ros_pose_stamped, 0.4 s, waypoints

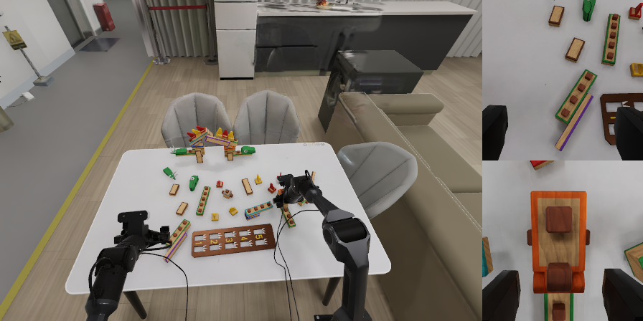R 462 -209 63, 25 5 -97, 21 -98 0, 60. L 270 300 233, 68 3 -73, 2 -100 -2, 80. Camera -68 23 907, 69 -3 -72, -5 -100 0
right_pose: {position: {x: 0.4621, y: -0.2091, z: 0.0625}, orientation: {x: -0.986, y: -0.105, z: -0.128, w: 0.014}}
right_gripper: {position: 0.0599}
left_pose: {position: {x: 0.2698, y: 0.3005, z: 0.2329}, orientation: {x: -0.931, y: -0.007, z: -0.364, w: 0.011}}
left_gripper: {position: 0.0801}

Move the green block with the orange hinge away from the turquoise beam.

right_pose: {position: {x: 0.4708, y: -0.2042, z: 0.0308}, orientation: {x: -0.986, y: -0.106, z: -0.130, w: 0.015}}
right_gripper: {position: 0.0607}
left_pose: {position: {x: 0.2698, y: 0.3005, z: 0.2329}, orientation: {x: -0.931, y: -0.006, z: -0.364, w: 0.011}}
left_gripper: {position: 0.0802}
